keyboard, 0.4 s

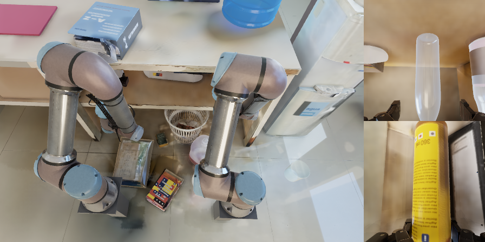R 449 796 771, 86 17 49, -50 0 87, 57. L -350 826 815, -7 24 97, -100 0 -7, 87. Camera 1362, 2 85 53, 100 -2 0

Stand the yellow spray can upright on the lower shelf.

R> a5 r3 s2 x40
